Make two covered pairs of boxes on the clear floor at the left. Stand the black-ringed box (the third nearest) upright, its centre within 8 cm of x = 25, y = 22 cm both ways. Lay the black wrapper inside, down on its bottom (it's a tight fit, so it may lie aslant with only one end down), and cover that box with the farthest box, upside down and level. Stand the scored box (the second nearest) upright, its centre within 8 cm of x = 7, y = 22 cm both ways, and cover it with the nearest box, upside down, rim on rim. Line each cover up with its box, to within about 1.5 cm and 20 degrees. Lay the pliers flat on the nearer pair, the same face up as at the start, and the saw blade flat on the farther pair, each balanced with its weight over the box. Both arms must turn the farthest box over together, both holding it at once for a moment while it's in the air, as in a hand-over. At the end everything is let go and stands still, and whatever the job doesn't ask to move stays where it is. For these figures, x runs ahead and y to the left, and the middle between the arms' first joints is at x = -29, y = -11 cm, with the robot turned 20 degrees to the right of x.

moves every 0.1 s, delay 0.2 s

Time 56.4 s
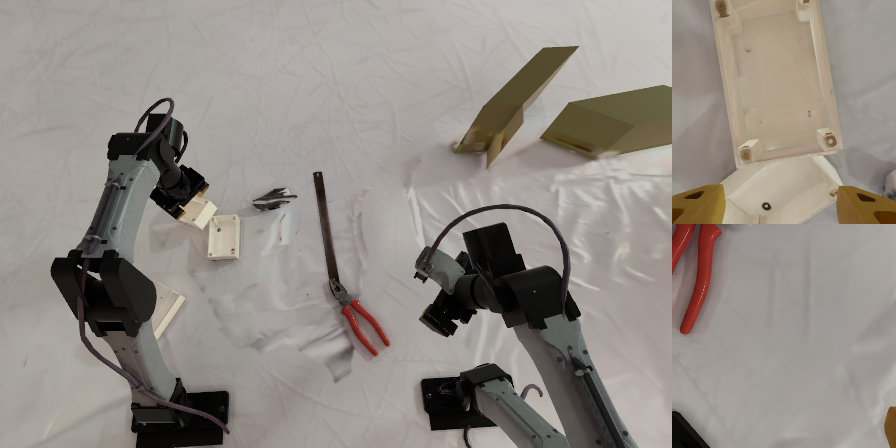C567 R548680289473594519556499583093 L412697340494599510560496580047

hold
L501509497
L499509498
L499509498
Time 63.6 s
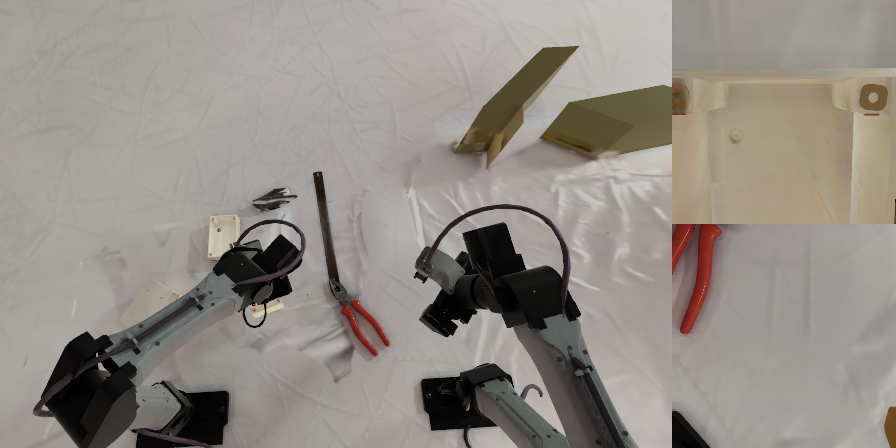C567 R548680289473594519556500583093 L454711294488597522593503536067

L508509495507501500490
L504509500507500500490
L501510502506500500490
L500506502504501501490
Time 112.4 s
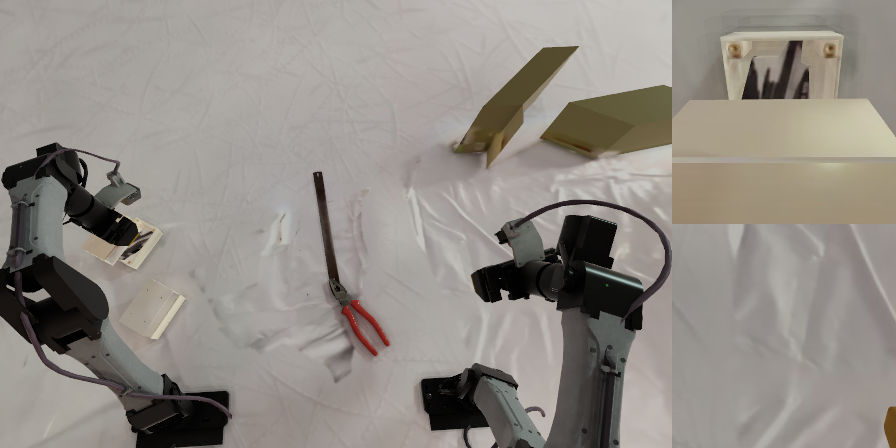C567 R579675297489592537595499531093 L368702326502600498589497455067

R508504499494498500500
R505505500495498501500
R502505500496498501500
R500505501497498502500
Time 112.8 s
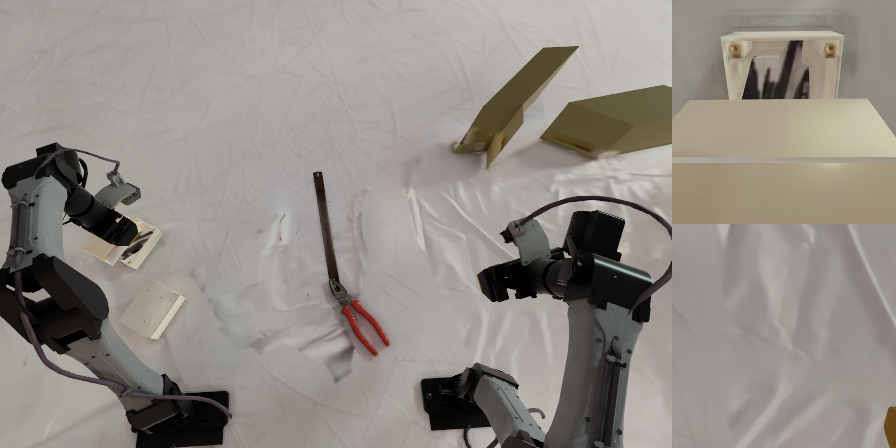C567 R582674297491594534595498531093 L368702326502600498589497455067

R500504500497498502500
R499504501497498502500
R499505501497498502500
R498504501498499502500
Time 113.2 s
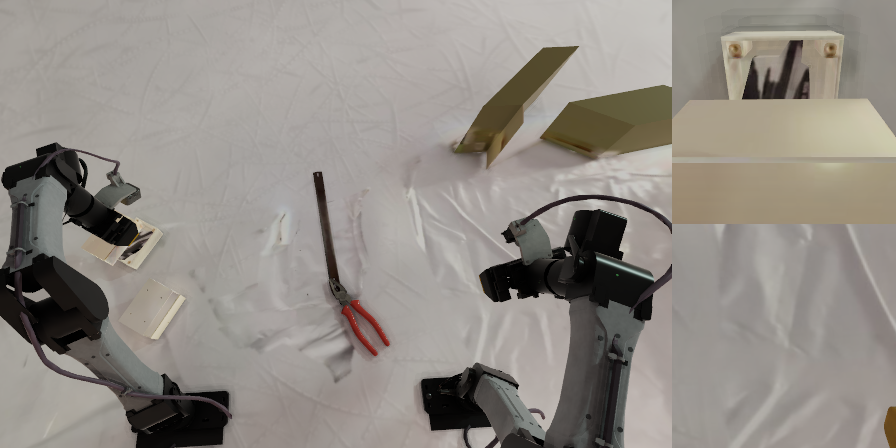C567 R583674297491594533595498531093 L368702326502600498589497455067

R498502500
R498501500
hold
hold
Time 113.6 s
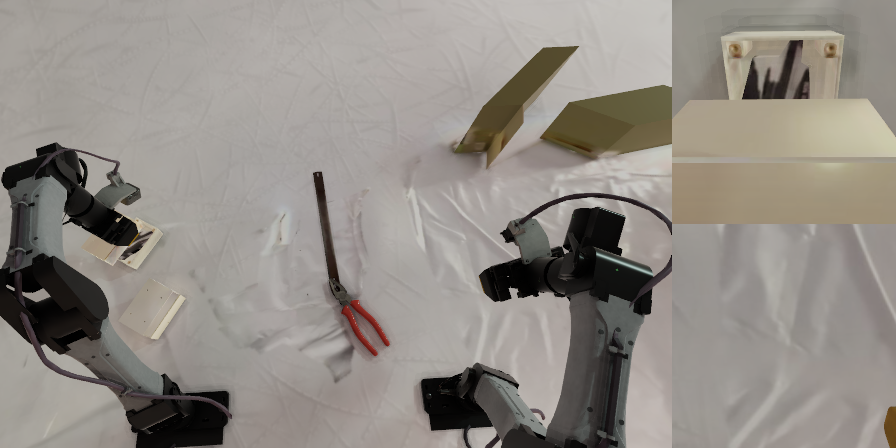C567 R583675297491595530595499532093 L368702326502600498589497455067

hold
hold
hold
hold
hold
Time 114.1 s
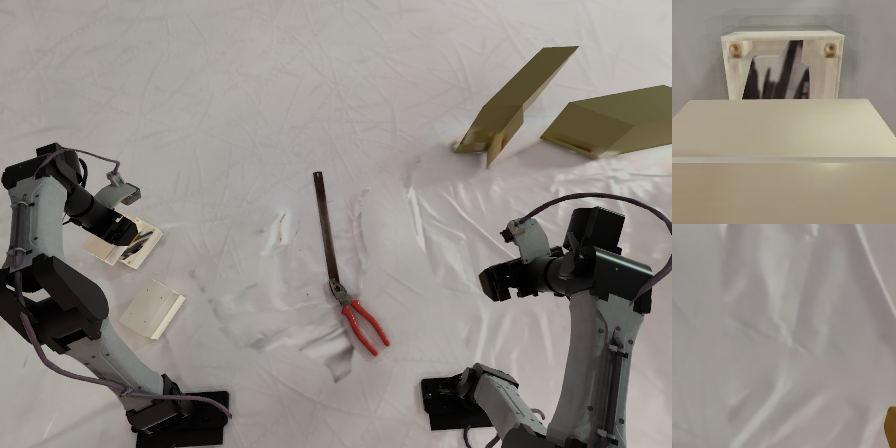C567 R583676297490595530595500532093 L368702326502600498589497455067

L501504501
L501509501
L502517499
L503520497
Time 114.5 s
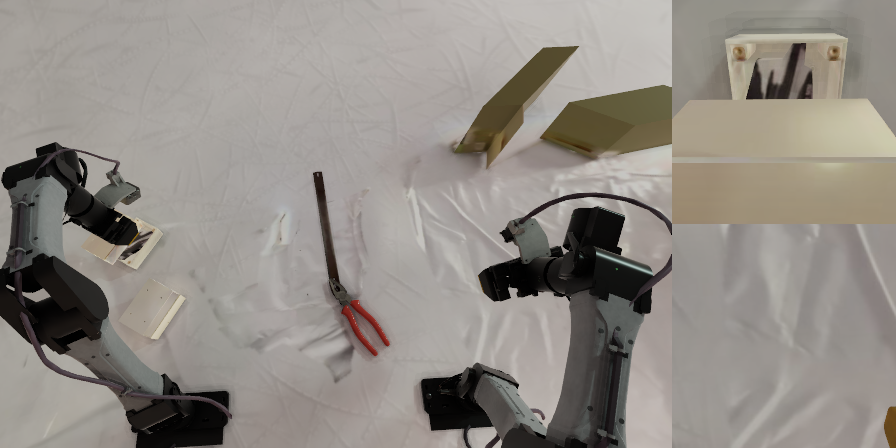C567 R583675297489595530595500533093 L368703327501600499589498455067

L503516497
L504513498
L503511500
L504510499
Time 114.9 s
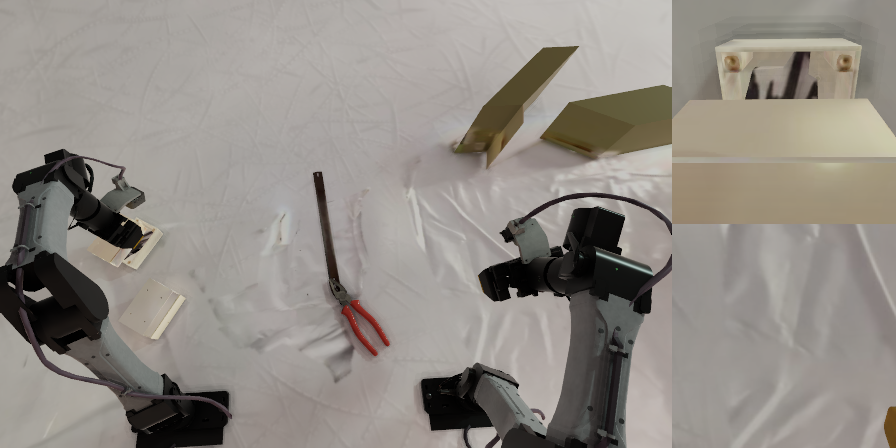C567 R583675297489595530595500533093 L368708327501600499589498455067

L505510501
L506511501
L506511502
L506512502
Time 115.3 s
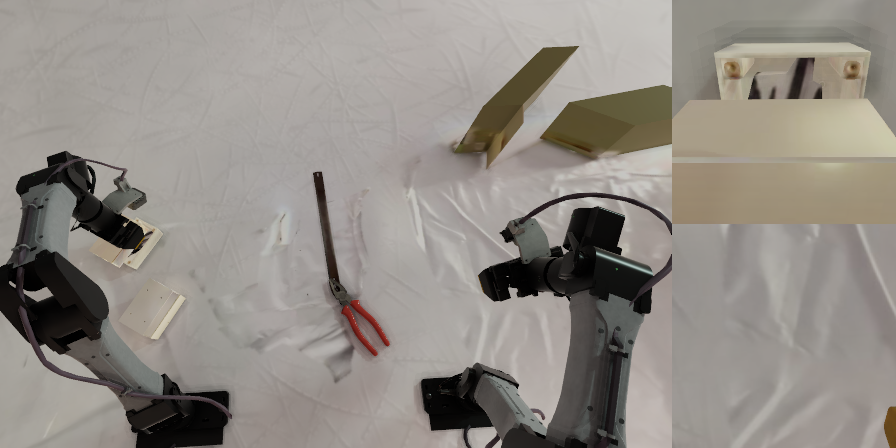C567 R583675297489595530595500533093 L368710328501600500589499455067

L507514503497500499490
L506514502497501499490
L506511502
L506508501
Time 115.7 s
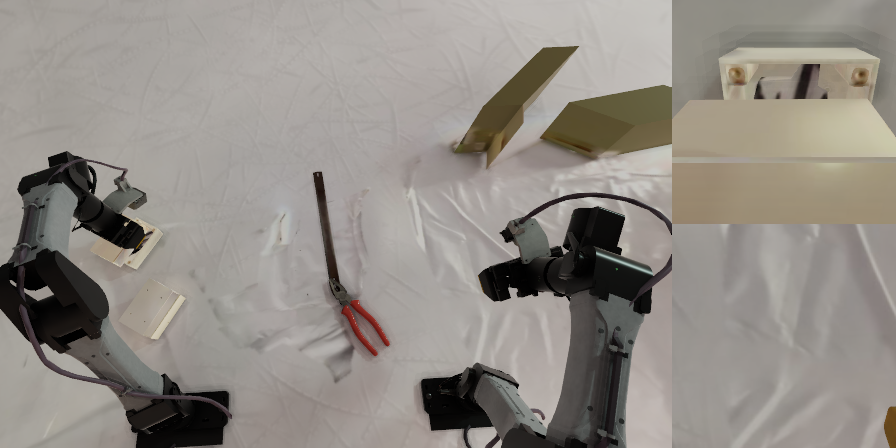C567 R583675297489595530595500533093 L367711328501600500590499456067

L506507501
L506507501
L506507501
L505507501
L503504500
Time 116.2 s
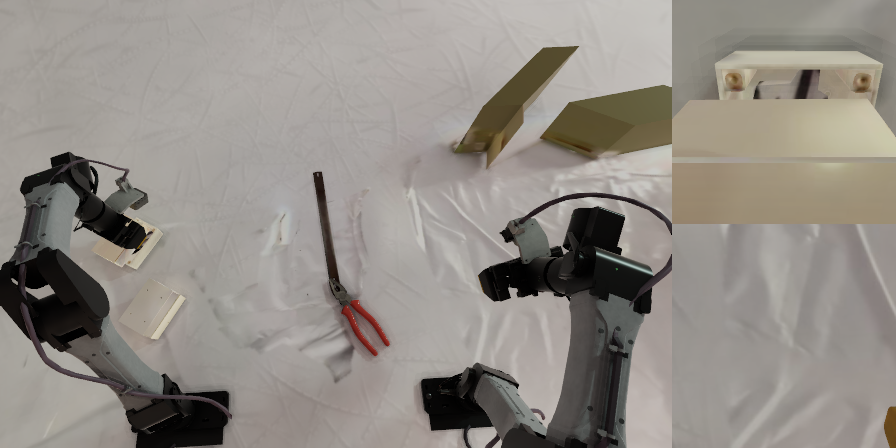C567 R583675297489595530595500533093 L368712328501600499589499455067

L501502500
hold
hold
L500500499500499500527
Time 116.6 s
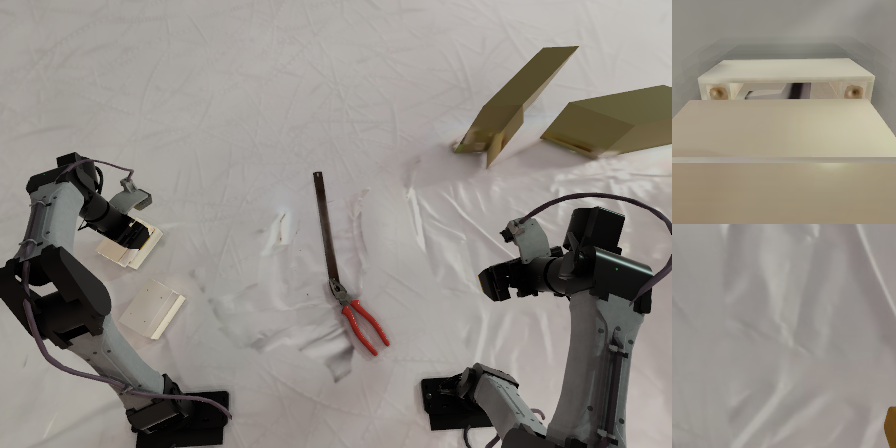C567 R583675297489595530595500533093 L369713329502600498589498455067

L500500499500499500527
L500500499500500500519
hold
hold
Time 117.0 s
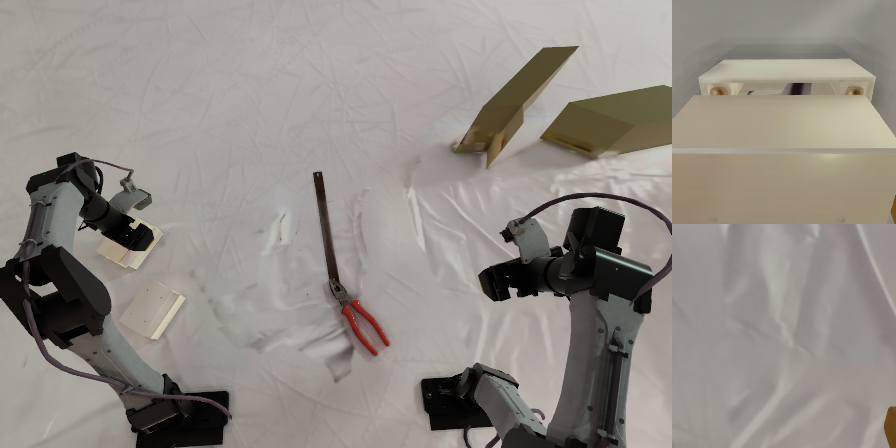C567 R583675297489595530595500533093 L369713329502600498589498455093

hold
L500494500
L500487500
L500475501
L499463503
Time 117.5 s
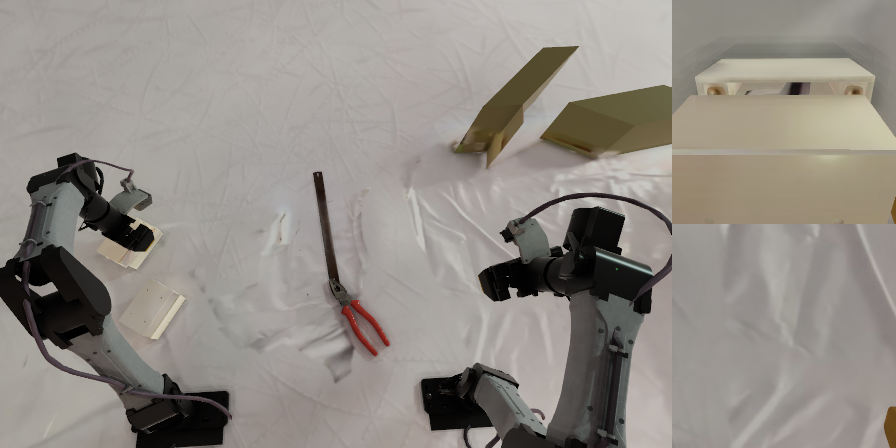C567 R583675297489595530595500533093 L369714328502600497589497455093

L500448507504499502500
L504441505504498502500
L517449502504495502500
L527461499505492502500
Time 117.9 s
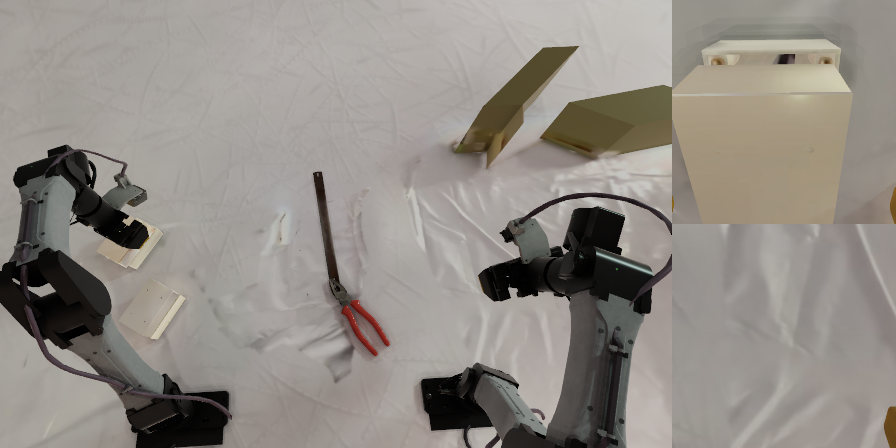C567 R583675297489595530595500533093 L370704327503600494589495456093

L530469495504491502500
L534473489504489502500
L537480485503488501500
L535486485502488501500
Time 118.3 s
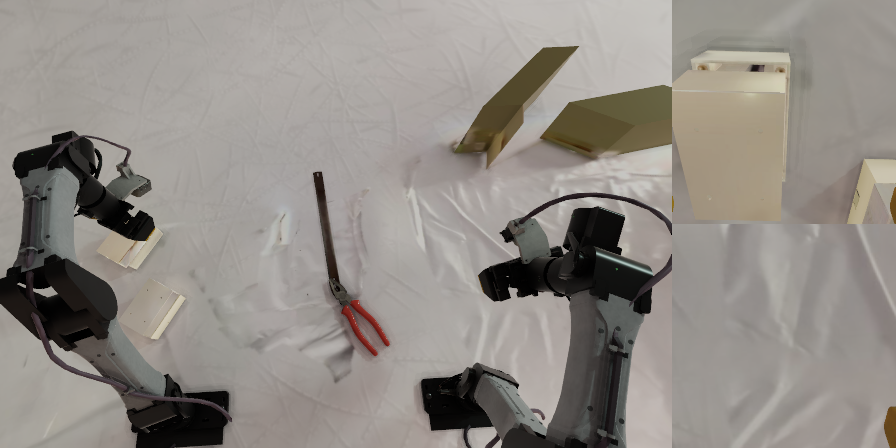C567 R583675297489595530595500533093 L379696327502600496591496460093

L536488488503487501500
L537488488503485501500
L535487489504486501500
L536487489504486501500
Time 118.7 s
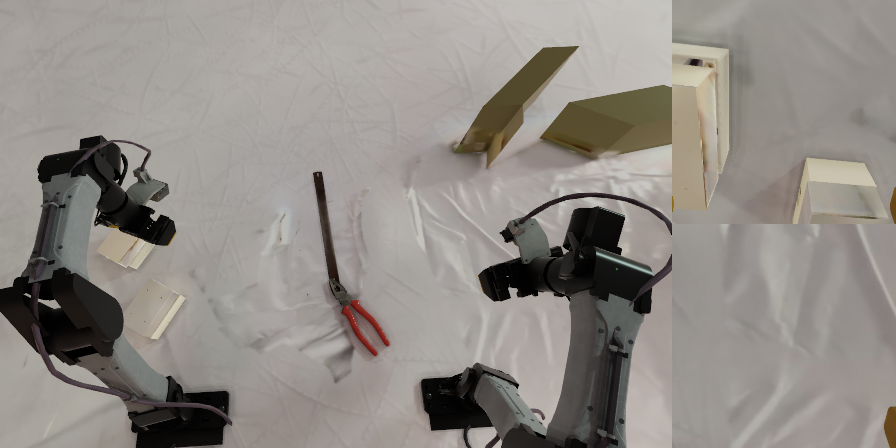C567 R583675297489595530595500533093 L392695322502600494595496468093

L536488488504485501500
L535489488504486501500
L535489489504485501500
L536489488504485501500
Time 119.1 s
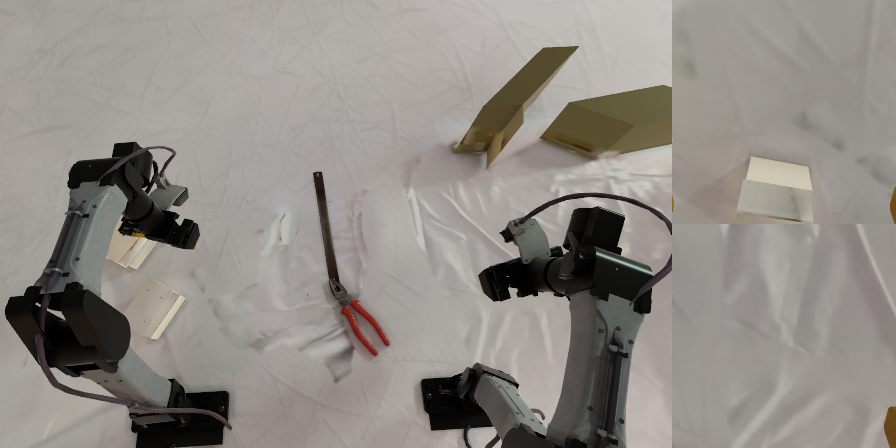C567 R583675297489595530595500533093 L405694318502600495598497478093

L534489489504485500500
L535489489504485500485
L536490489504484500485
L535490489504485500492
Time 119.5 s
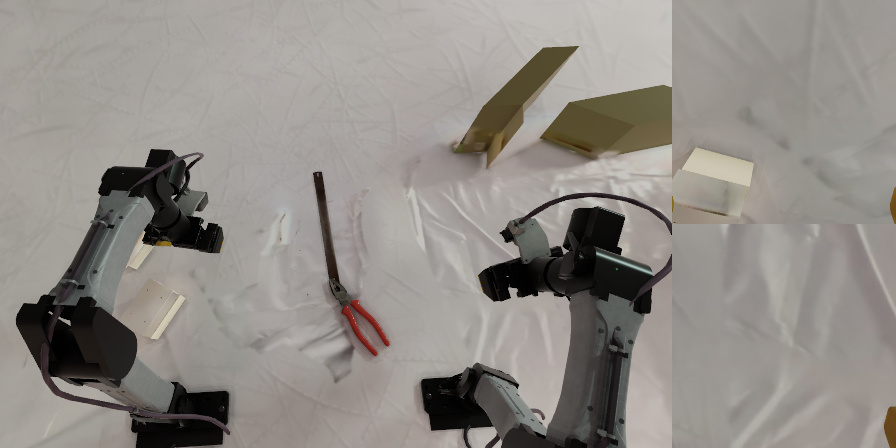C567 R583675297489595530595500533093 L417694314501600495599498489089

L535491488503485500500
L536490488504484500500
L534491489504485500500
L535490489504485499500
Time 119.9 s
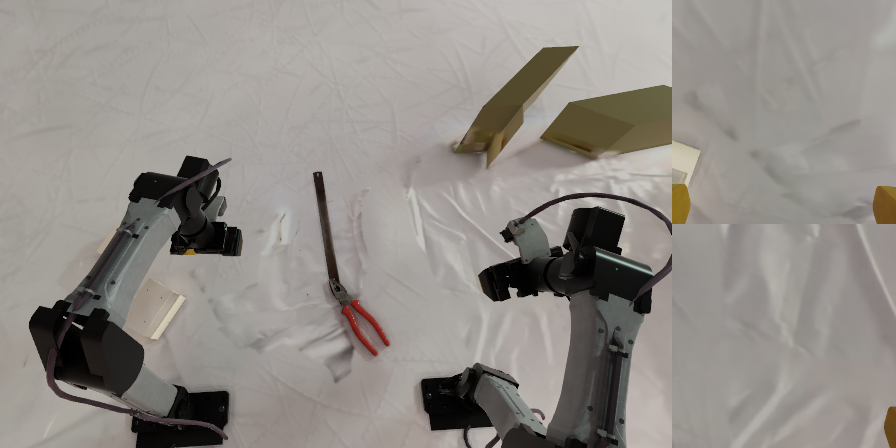C567 R583675297489595530595500533093 L430694311500600495600500499078

L535490489503484499500
L534490489503485499500
L535491490503484499500
L538491491503484499500
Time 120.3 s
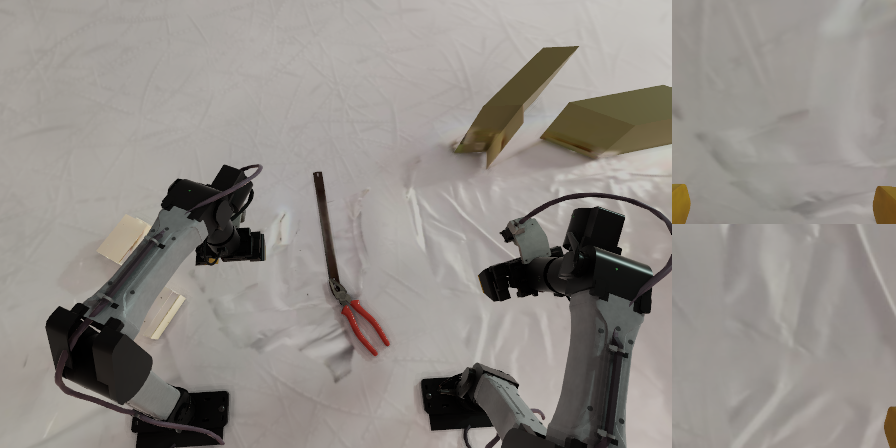C567 R583675297489595530595500533093 L443694306500600496599501510078

L536491493503485499500
L538491494503485499500
L539493494502484499500
L537494494502485499500
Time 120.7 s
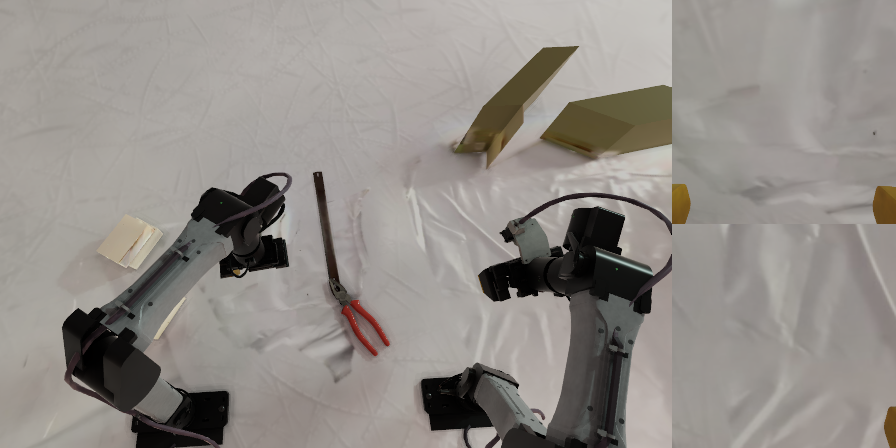C567 R583675297489595530595500533093 L455694302500600497598501521078

L538494493502485499500
L539493493502484499500
L537493493502485499500
L537494492501485499500
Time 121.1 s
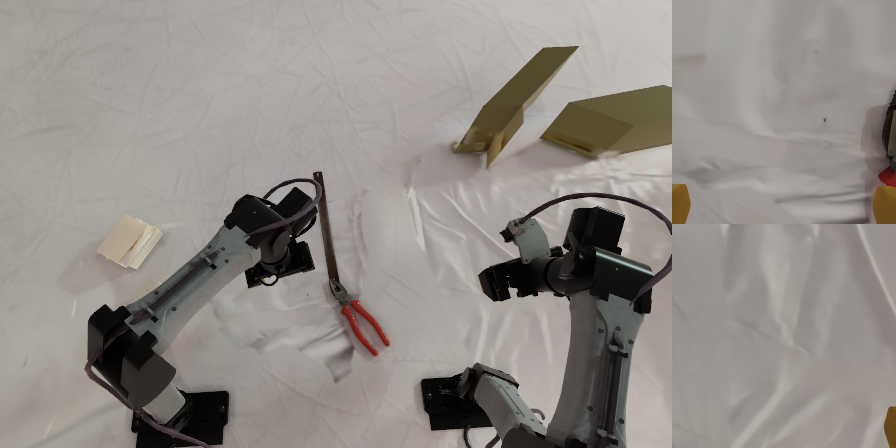C567 R583675297489595530595500533093 L469694299501600499595500532078

L538494492501485499500
L536494493501486499500
L536494492501486499500
L533494493500486500500
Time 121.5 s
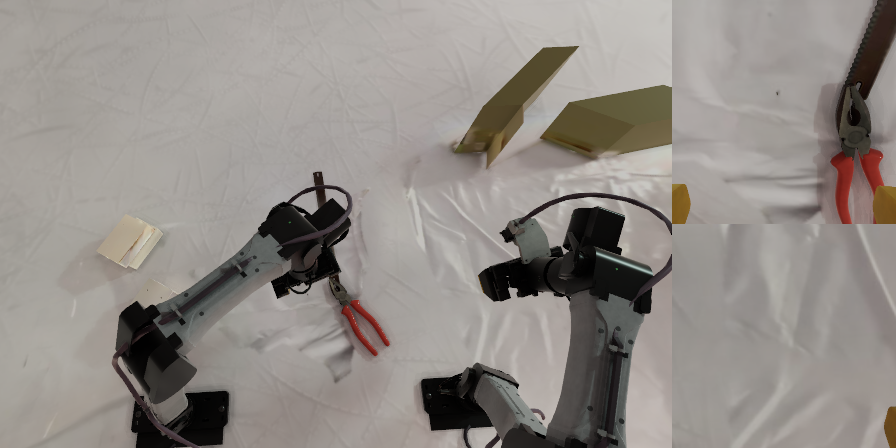C567 R583675297489595530595500533093 L482694295501600499591499542078

L530494494501488499500
L525495496501489499500
L516494498501492499500
L513494499501493499500
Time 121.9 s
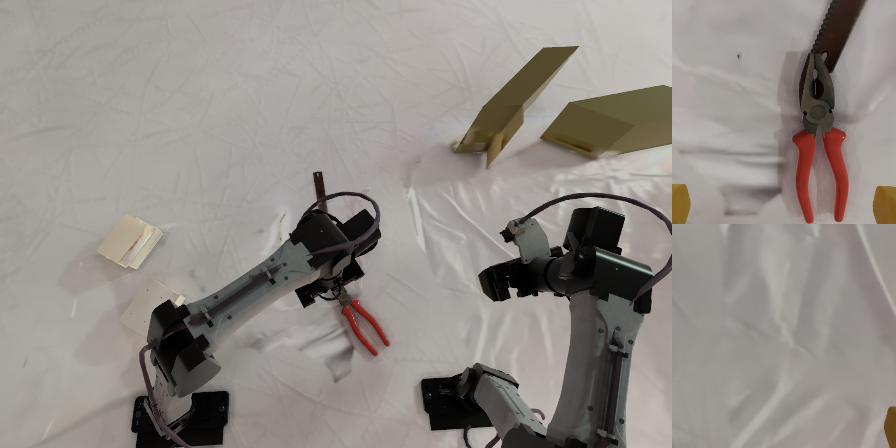C567 R583675297489595530595500533093 L493694292501600499586500551078

L512495498500494500500
L512495498500495500500
L512496498500496500500
L511495499501496499500
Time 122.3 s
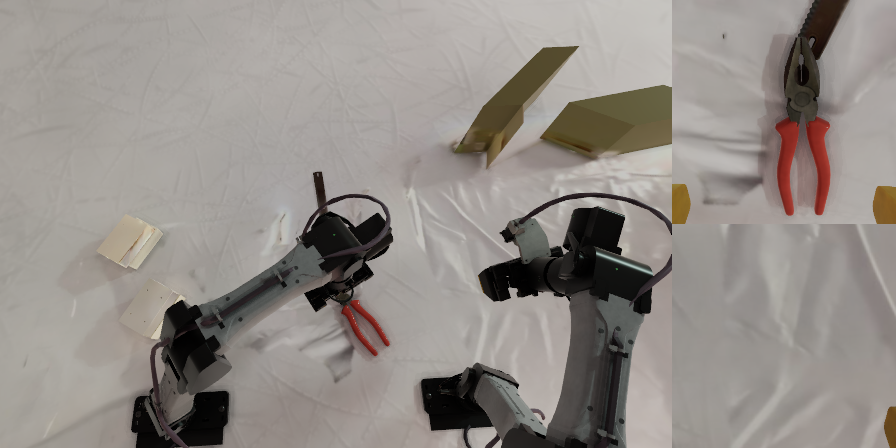C567 R583675297489595530595500533093 L497694291501600500583500556078

L510495499501496499500
L510495498501496499500
L508495499500497500500
L505495500
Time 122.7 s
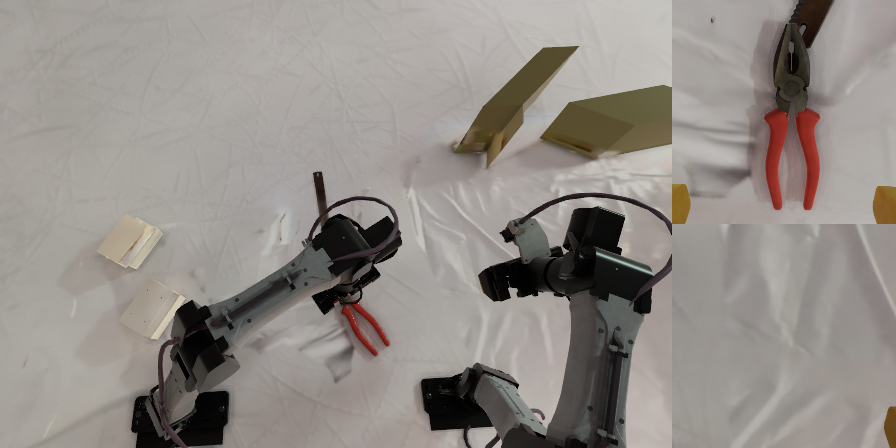C567 R583675297489595530595500533093 L500694290501600500581499559078

L503496501
L502495501
L501495501
L501495501
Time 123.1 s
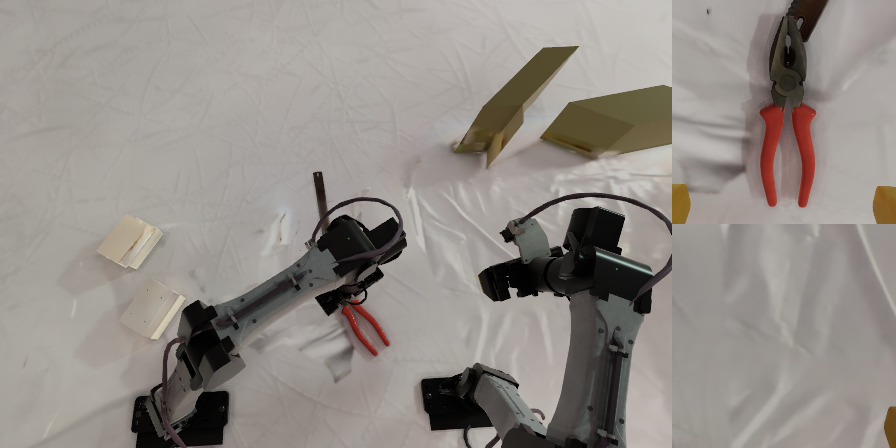C567 R583675297489595530595500533093 L502694290500600500580500560078

L501497500
L501498500
hold
hold
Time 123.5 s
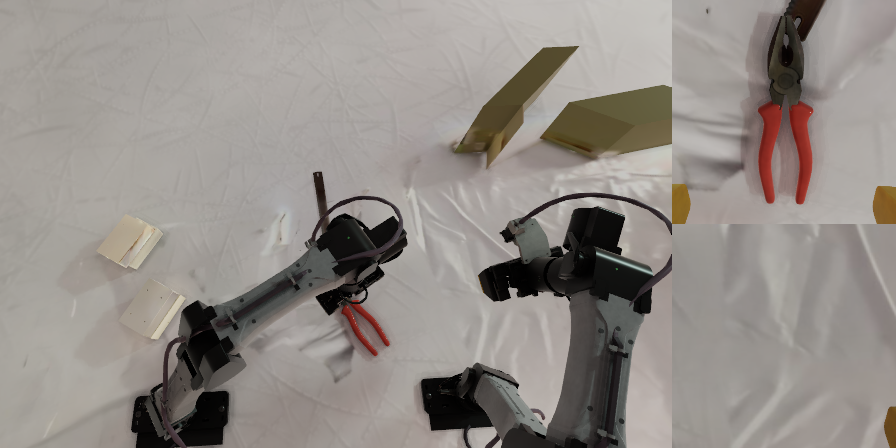C567 R583675297489595530595500533093 L502693290501600500580500561078

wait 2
L501508498
L502516497
L502530493
L502539491
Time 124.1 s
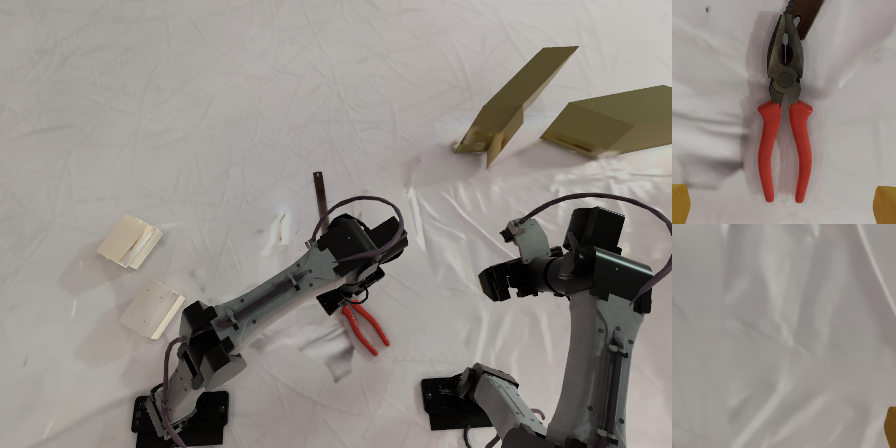C567 R583676297489595530595500533093 L503694290501600500580499561078

L500534490
L499531490
L499530492
L498526493
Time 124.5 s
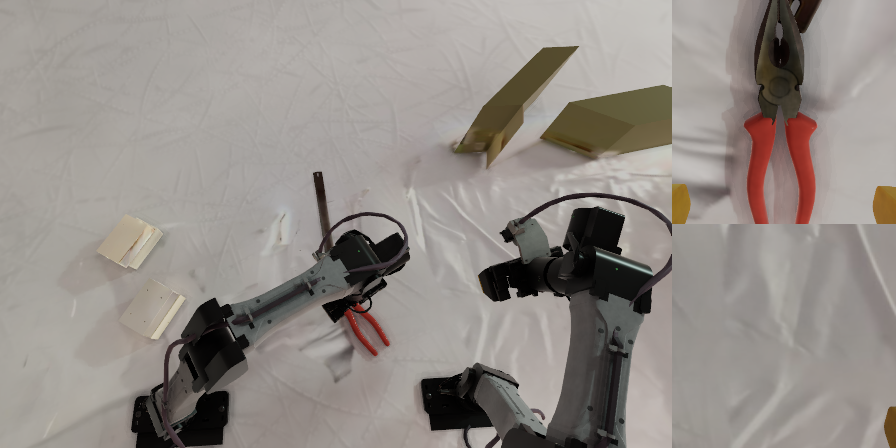C567 R583676297489595530595500533093 L505705288500600499580501560078

L497522494
L497519495
L496518496
L496513497
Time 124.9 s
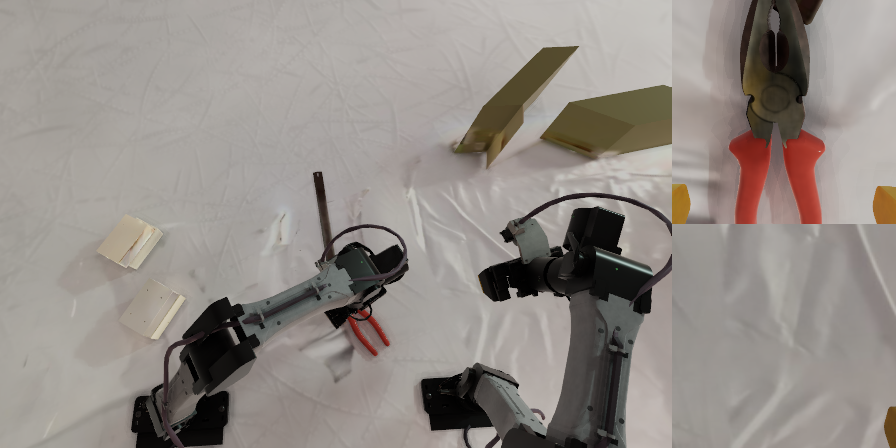C567 R583676297489595530595500533093 L506716286500600500580500560078

L495513497
L496514497
L495515497
L495514497
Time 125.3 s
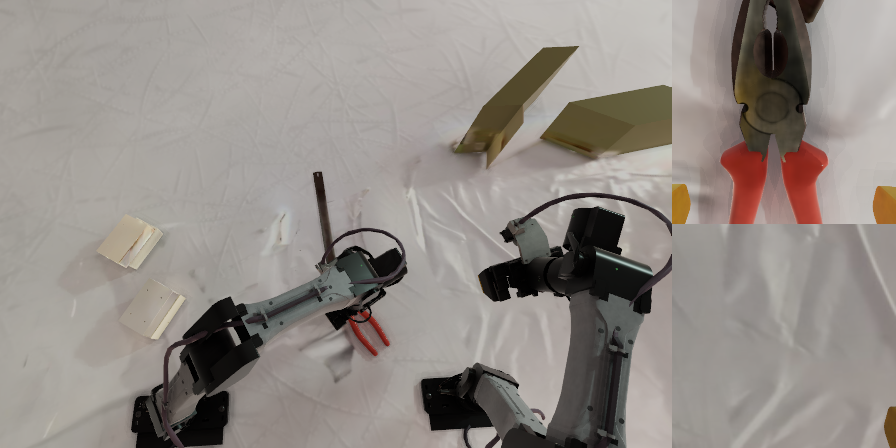C567 R583676297489595530595500533093 L506718286501600500580499561078

L494515497
L494516497
L494516496
L495514496
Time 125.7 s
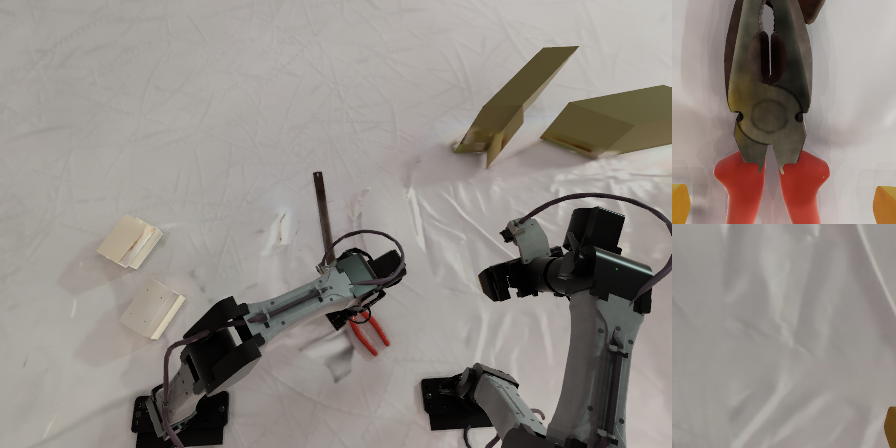C567 R583676297489595530595500533093 L506721286502600501580498561078

L495511497
L495509497
L495508497
L495508497
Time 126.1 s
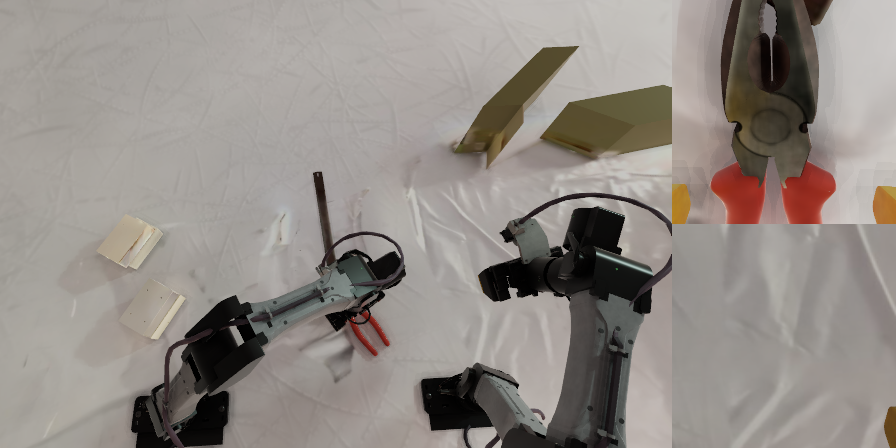C567 R583676297489595530595500533093 L506722286501600500580499561078

L495508497
L496505498
L498502499
hold
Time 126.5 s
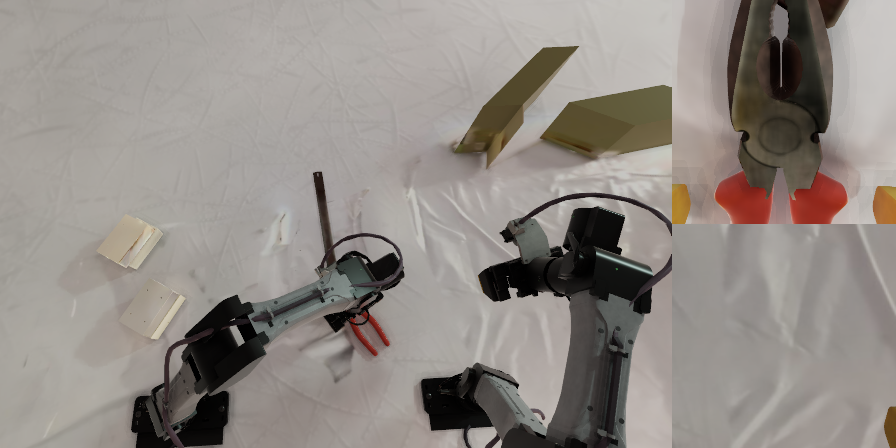C567 R583676297489595530595500533093 L505724285500600500580500561078

hold
hold
hold
hold
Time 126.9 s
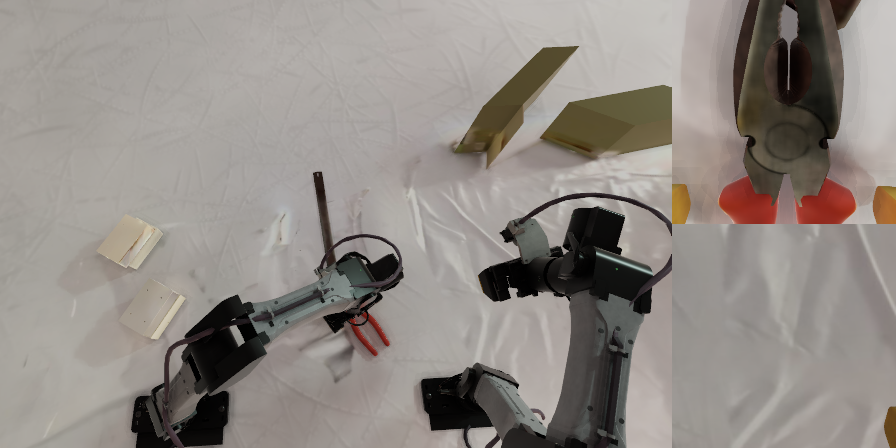C567 R583676297489595530595500533093 L505724285500600499580501561078

L500500500501500499460
L500500500501500499460
L499498500500500500476
L498498499500500500480
L499498500500500500480
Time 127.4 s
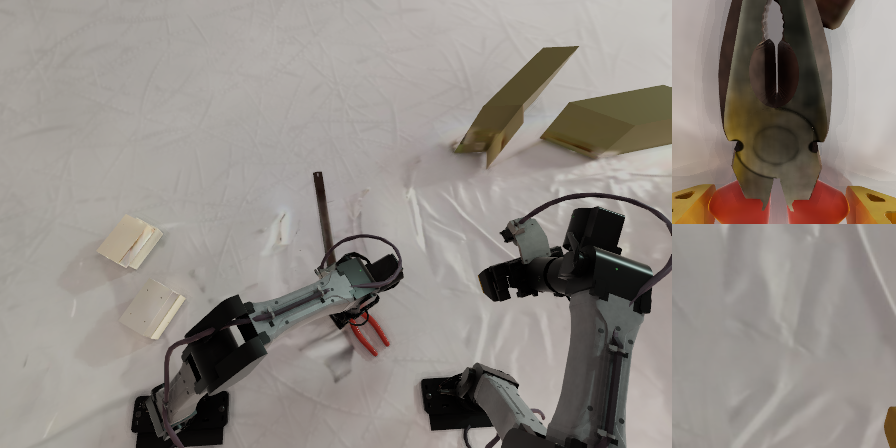C567 R583676297489595530595500533093 L505725285501600500580500561054

L499498500500500500480
L499492499500502500490
L499485500500504500490
L497472501500508499490
L495459502501511498490
L485450506503516496490
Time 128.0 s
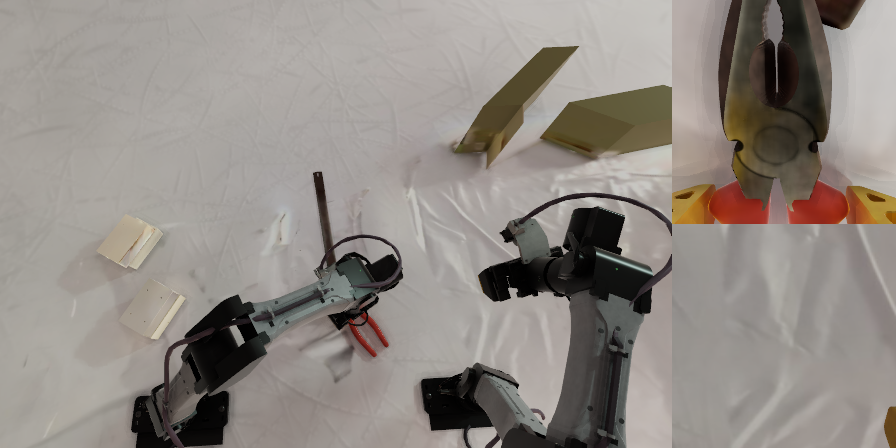C567 R583676297489595530595500533093 L504725284498600498580502560054

L477442510504519492490
L468448511505519491490
L459462511504517493490
L462476509503515495490
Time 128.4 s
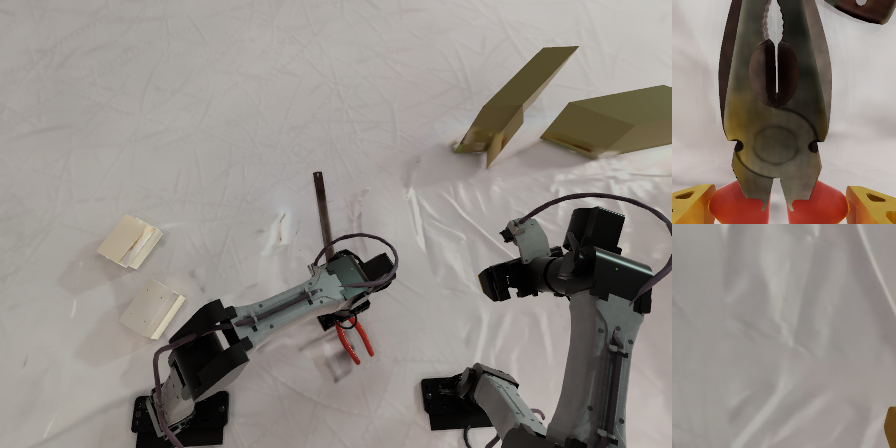C567 R583676297489595530595500533093 L496716283496600497588505548054

L464482508503516496490
L465480509503516495490
L467479509504515495490
L466478510504515494490
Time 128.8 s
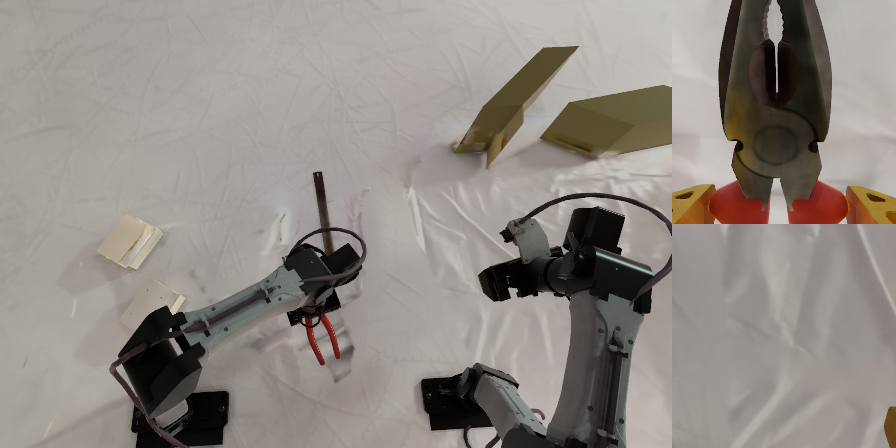C567 R583676297489595530595500533093 L480711283496600495593505536054

L465480509504515495490
L466482509504515495490
L466482509504515495490
L464482509504516496490
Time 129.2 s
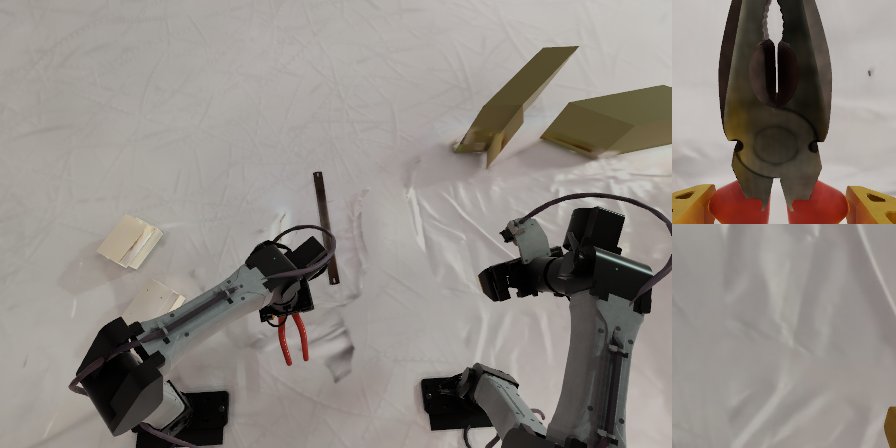C567 R583676297489595530595500533093 L467708283497600495597504525054

L466483509504515496490
L464483508504516496490
L462484506504516497490
L462485505504516497490
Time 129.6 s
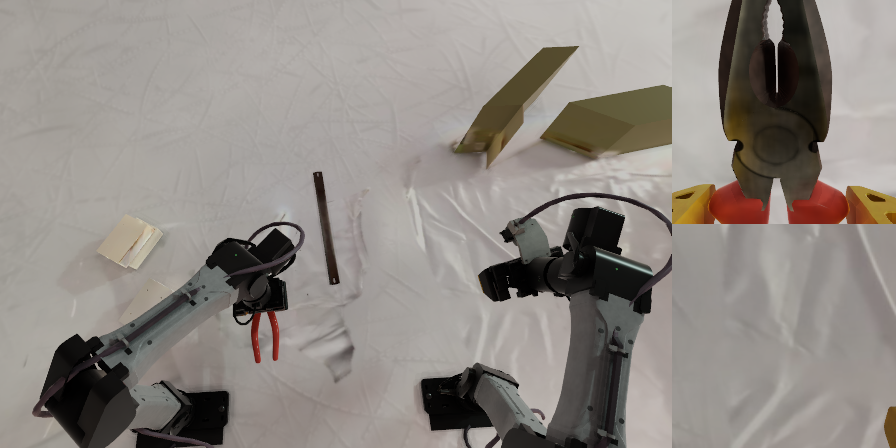C567 R583676297489595530595500533093 L454706285499600496599501514054

L462485505503516498490
L460485505503517498490
L462486505503516498490
L461486505503517498490
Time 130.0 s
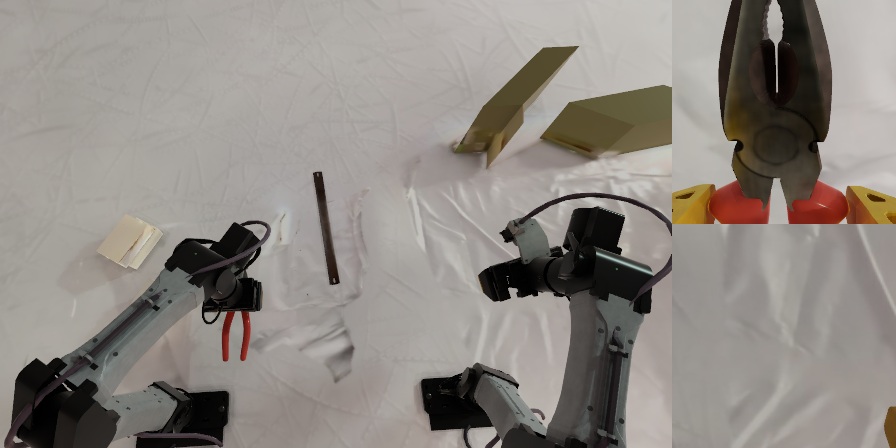C567 R583676297489595530595500533093 L441704285501600497600499503054

L460486505503518499490
L462487504503517499490
L462486504504518499490
L460486504504518499490
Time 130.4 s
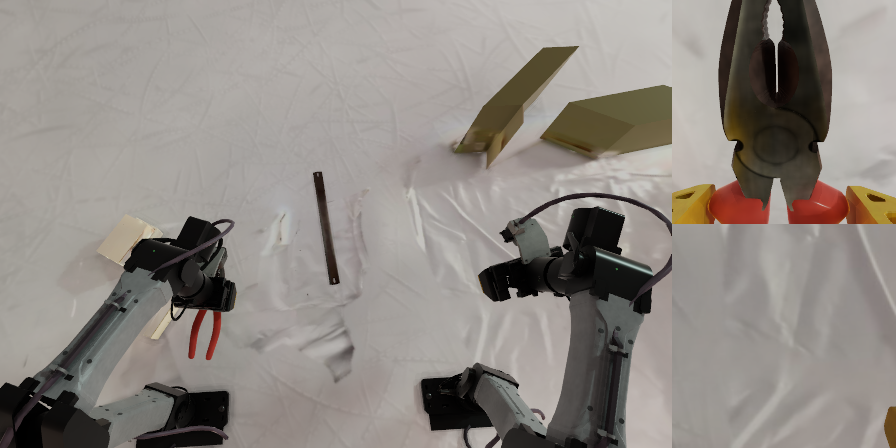C567 R583676297489595530595500533093 L427702286501600496600498492054

L463487504503517500490
L462487503503518500490
L460486504504518500490
L462485506504517500490
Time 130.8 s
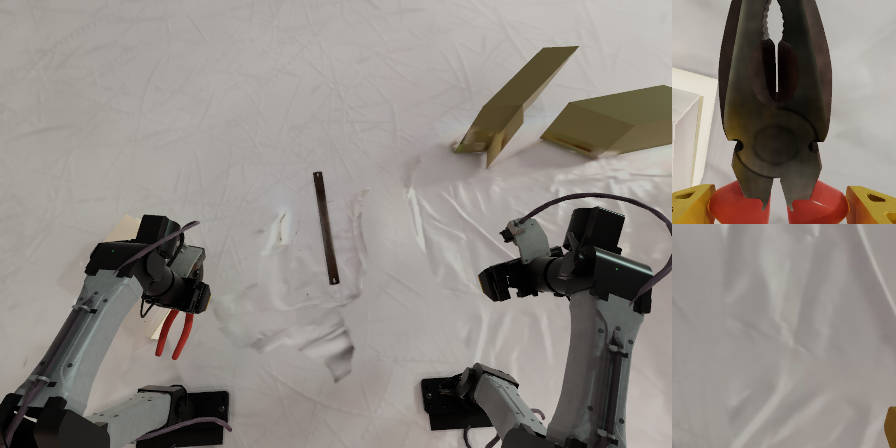C567 R583676297489595530595500533093 L415700286502600496598497481054

L461486508505517501490
L461487510506517501490
L463487512506516501490
L470494513505514501490
